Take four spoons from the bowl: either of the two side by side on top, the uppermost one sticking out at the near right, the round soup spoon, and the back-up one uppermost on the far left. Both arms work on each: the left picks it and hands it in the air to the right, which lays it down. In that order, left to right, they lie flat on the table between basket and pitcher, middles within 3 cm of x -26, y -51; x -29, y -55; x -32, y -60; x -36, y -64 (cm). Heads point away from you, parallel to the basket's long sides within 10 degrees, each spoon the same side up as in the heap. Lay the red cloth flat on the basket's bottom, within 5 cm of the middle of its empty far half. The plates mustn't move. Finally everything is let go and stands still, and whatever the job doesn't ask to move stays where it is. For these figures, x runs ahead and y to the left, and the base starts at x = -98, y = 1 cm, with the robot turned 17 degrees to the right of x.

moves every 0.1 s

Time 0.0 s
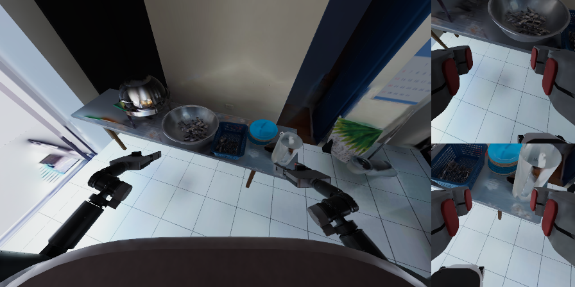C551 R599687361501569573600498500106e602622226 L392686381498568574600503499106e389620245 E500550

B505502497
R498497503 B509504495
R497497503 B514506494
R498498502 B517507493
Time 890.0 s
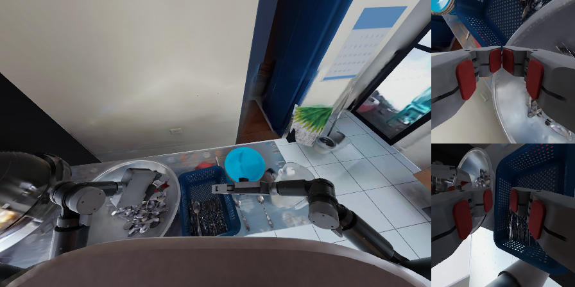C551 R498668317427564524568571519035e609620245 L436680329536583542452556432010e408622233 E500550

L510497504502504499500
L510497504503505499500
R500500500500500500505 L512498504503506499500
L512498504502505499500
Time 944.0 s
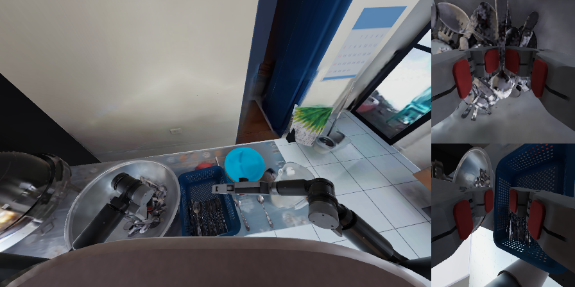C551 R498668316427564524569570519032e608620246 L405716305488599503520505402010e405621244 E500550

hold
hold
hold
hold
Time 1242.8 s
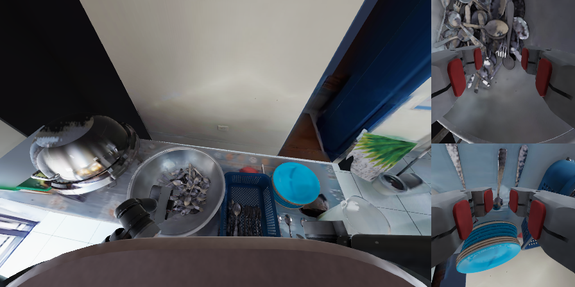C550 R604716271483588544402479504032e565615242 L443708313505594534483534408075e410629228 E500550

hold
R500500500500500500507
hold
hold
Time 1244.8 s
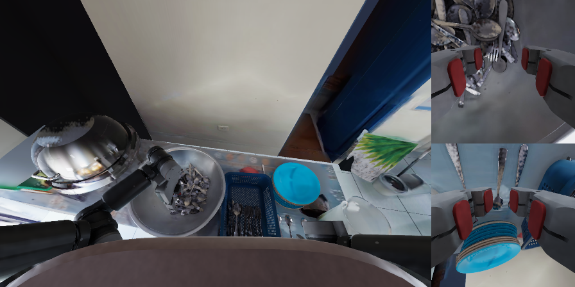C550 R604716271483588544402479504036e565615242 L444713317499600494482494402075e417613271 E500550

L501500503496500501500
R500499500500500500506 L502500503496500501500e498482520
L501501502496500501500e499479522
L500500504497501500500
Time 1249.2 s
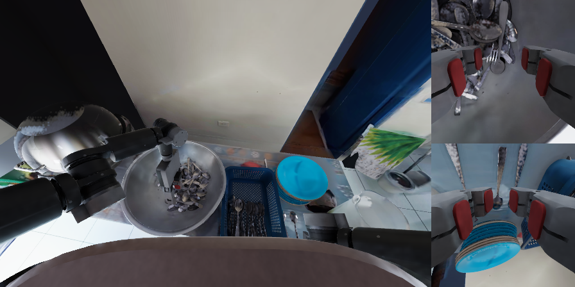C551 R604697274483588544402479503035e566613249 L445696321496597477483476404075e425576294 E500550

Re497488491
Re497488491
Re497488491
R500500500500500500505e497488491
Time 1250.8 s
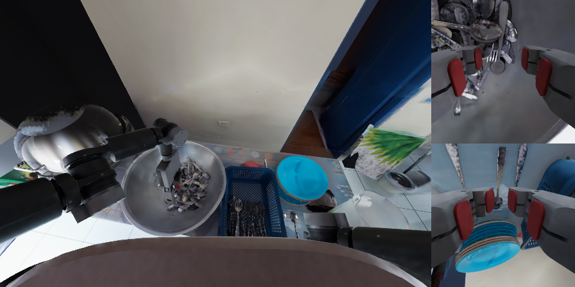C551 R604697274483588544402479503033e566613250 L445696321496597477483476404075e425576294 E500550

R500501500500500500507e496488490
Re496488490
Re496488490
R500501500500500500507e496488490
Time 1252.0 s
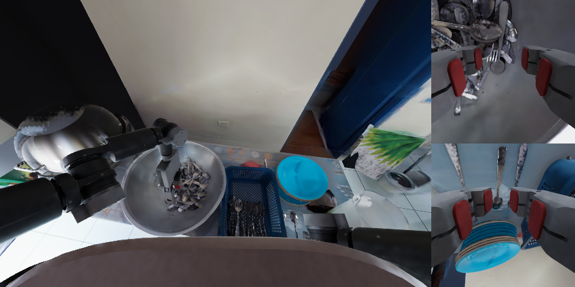C551 R604697274483588544402479503036e565613249 L445696321496597477483476404075e425576294 E500550

Re497488492
Re497488492
Re497487492
Re497487492
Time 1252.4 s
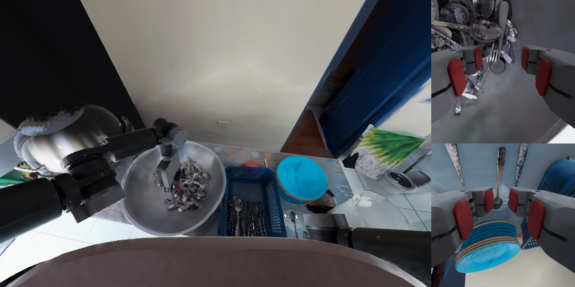C551 R604697274482588544402479503031e565613249 L445696321496597477483476404075e425576294 E500550

Re497487492
R500500499500500500507e497487493
L495504500503500503460
L490507500507500506460
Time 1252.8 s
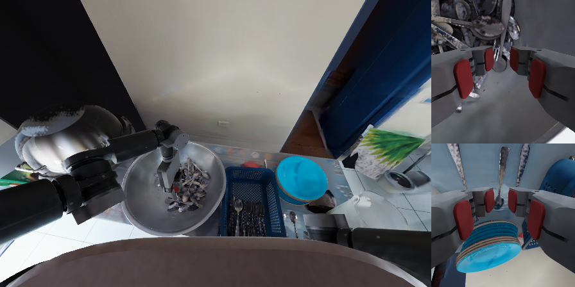C551 R606693279483588544402479503033e567607253 L445693326492598479484478404028e427573298 E500550

R499498500500500501505 L492503498506501505479
L491502497507501504487e460553487
R500502499e498504499 L488505496508501505505e458567483
R501510501 L486506498508500505500e472553482
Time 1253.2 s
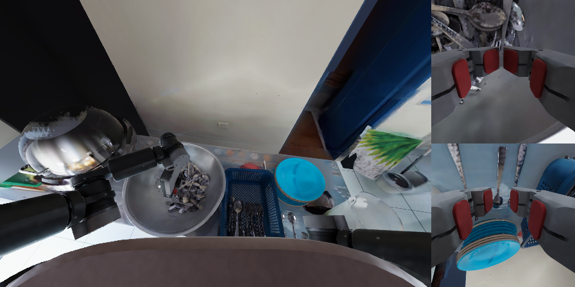C551 R605701272482588544402479503037e566613246 L440704318484598488484485402008e419594286 E500550

R500507500 L489507497507500505505e491530484
R500504500 L490508498506501506500
L491508497505501505506
L493506499505500504500e502519485
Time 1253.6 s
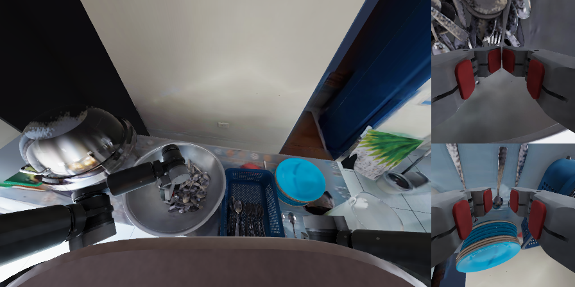C551 R605702272482588544402479503035e566613245 L436706318477597498485494401009e417603280 E500550

L492506499505501504500e506518483
L495506497504501504500
R500501500500500500505 L495505498504500504500
L495504499504500503500
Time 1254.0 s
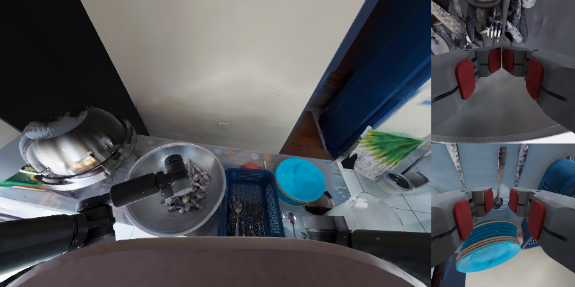C551 R605702272482588544402479503034e566613245 L434708318471596503484499401009e419607275 E500550

L495504499503501503500
R500500500500500500506 L495504499503501503500e508511486
L496504500503500502500e510512484
L498505497501500502500
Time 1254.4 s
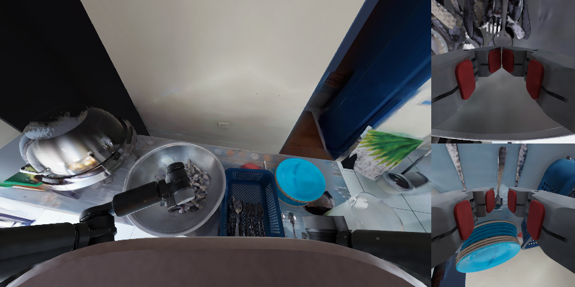C551 R605702272482588544402479503032e566613245 L432709318467594509484503401009e420611269 E500550

R500501500500500500506 L497503499502500502500
L498502500
L498503499501500501500
L497502500502500502500e507506490
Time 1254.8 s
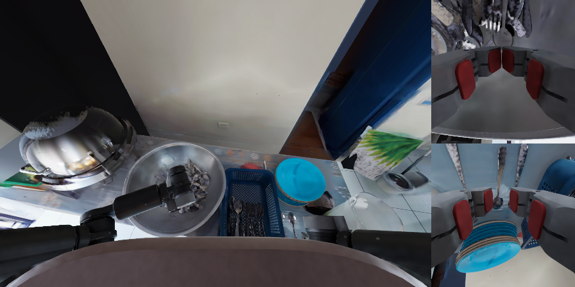C551 R605702272482588544402479503035e566613245 L431710318465593511483506402009e421612268 E500550

L497502500e507507489
L499503497501500501500
L498502499
R500500500500500500505 L498502499501500501500
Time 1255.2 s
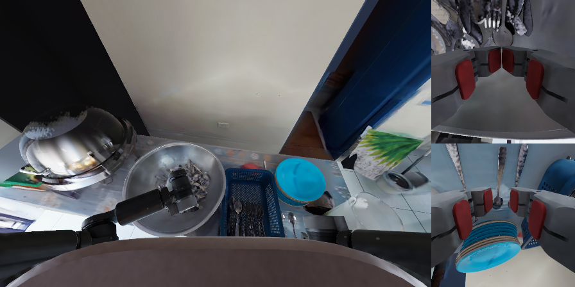C551 R605702272482588544402479503035e566613245 L430710318464592513483507402009e423614265 E500550

L498502500501500502500
L498503500501501502500
R500501500500500500505 L498502500e504506492
L499502499502500501500e504506491
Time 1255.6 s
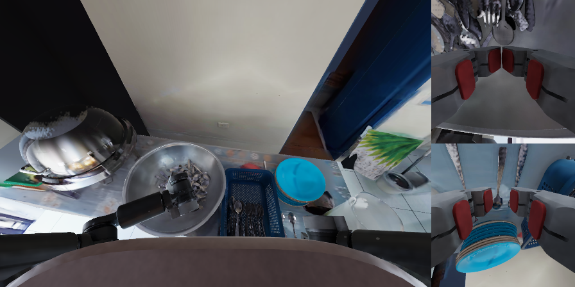C551 R605702272482588544402479503033e566613245 L428711318461591515482509402009e424615263 E500550

L499502498
R500500500500500500505 L498502500501500501500
L498502500
hold
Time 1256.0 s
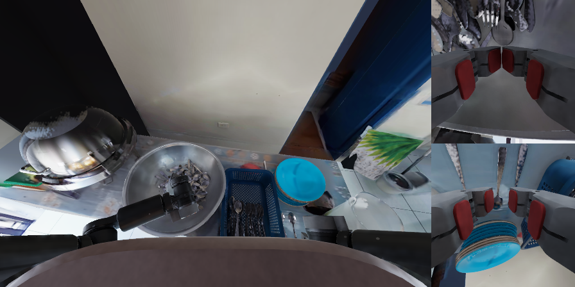C551 R605702272482588544402479503032e566613245 L428711317460590516483510402009e424615262 E500550

Le503503496
Le503503496
hold
hold
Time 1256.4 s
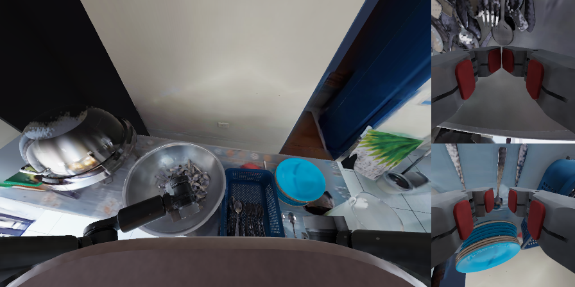C551 R605702272482588544402479503031e566613245 L428711317460590516483510402009e424615261 E500550

R500501500500500500506
hold
hold
R500501500500500500505
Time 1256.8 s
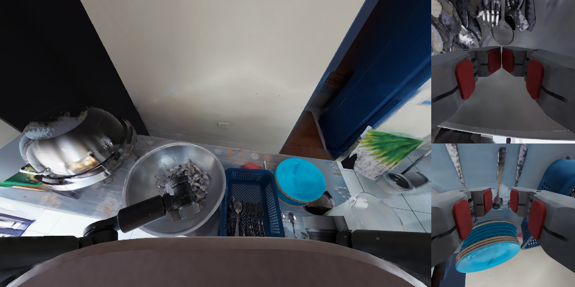C551 R605702272482588544402479503037e566613245 L428711318460590516483510402009e424616261 E500550

hold
hold
R500500500500500500506
hold
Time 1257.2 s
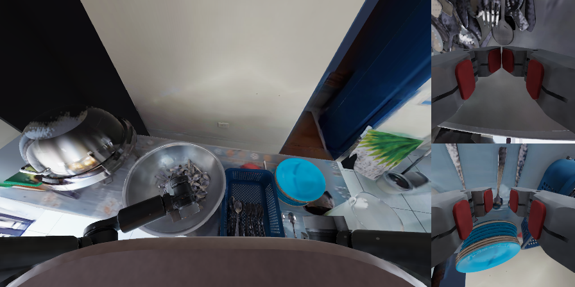C551 R605702272482588544402479503033e566613245 L428711318460590516483510402009e424616261 E500550

hold
R500501500500500500505
hold
hold
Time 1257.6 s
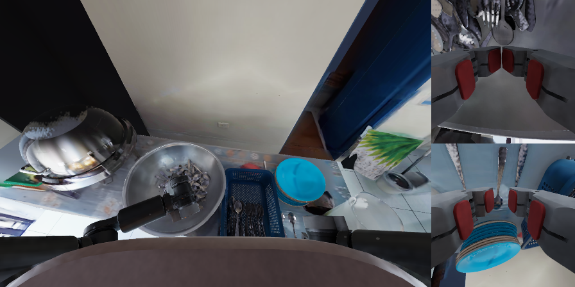C551 R605702272482588544402479503031e566613245 L428711318460590516483510402009e424616261 E500550

hold
R500501500500500500505
hold
hold
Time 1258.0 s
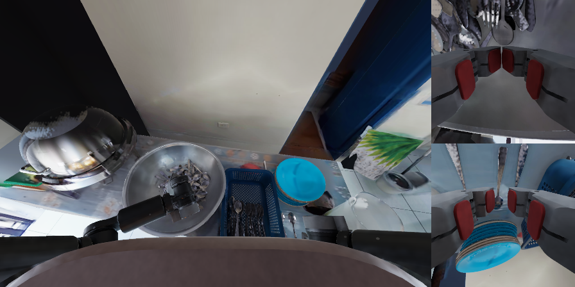C551 R605702272482588544402479503028e566613245 L428711318460590516483510402009e424616261 E500550

R500500500500500500508
hold
hold
R500501500500500500505
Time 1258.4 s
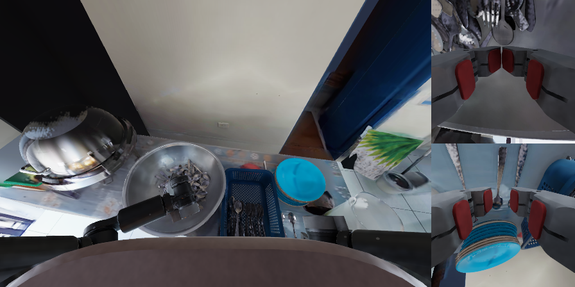C551 R605702272482588544402479503037e566613245 L428711318460590516483510402009e424616261 E500550

hold
hold
hold
hold
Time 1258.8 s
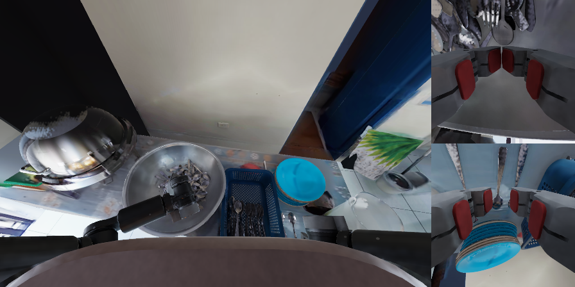C551 R605702272482588544402479503036e566613245 L428711318460590516483510402009e424616261 E500550

hold
hold
hold
hold
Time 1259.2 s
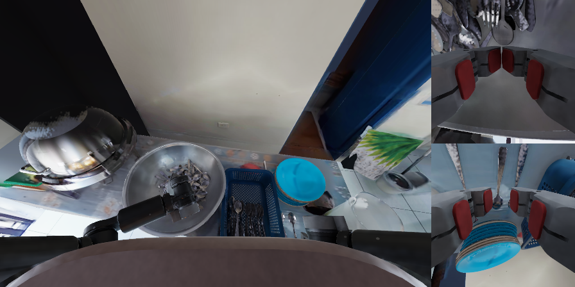C551 R605702272482588544402479503033e566613245 L428711318460590516483510402009e424616261 E500550

hold
hold
hold
hold
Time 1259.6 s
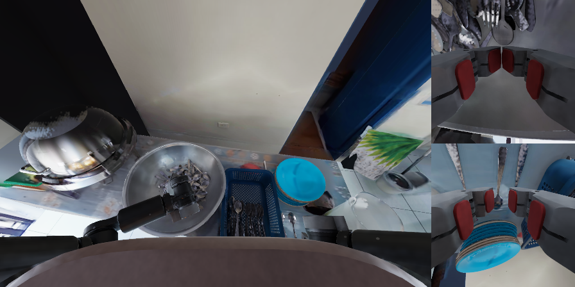C551 R605702272482588544402479503032e566613245 L428711318460590516483510402009e424616261 E500550

hold
hold
hold
hold
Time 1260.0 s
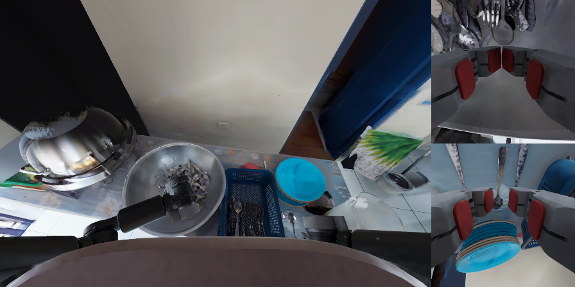C551 R605702272482588544402479503035e566613245 L428711318460590516483510402009e424616261 E500550

R500500500500500500505
hold
hold
R500501500500500500505
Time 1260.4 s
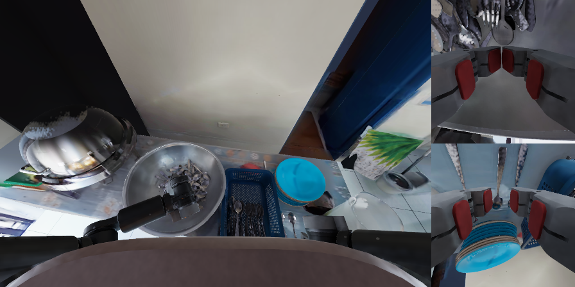C551 R605702272482588544402479503035e566613245 L428711318460590516483510402009e424616261 E500550

hold
hold
R500501500500500500505
hold
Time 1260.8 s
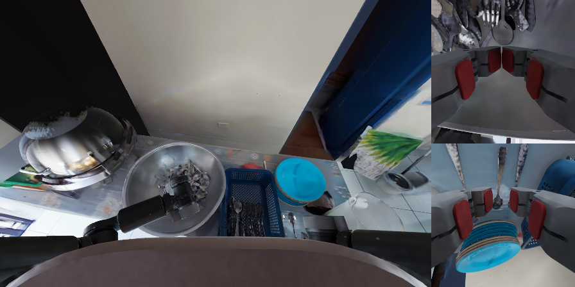C551 R605702272482588544402479503033e566613245 L428711318460590516483510402009e424616261 E500550

hold
R500500500500500500505
hold
L500502500
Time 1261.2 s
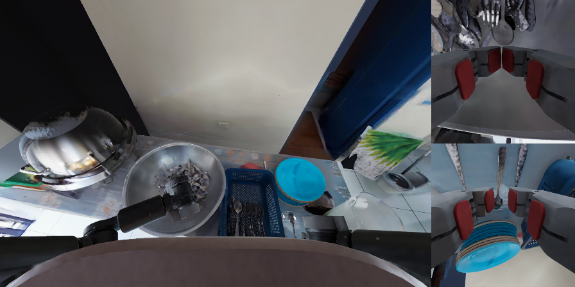C551 R605702272482588544402479503033e566613245 L428712318460590516483510402009e424616261 E500550

L500503500
L500503500
L500503500501500501500
L500503500
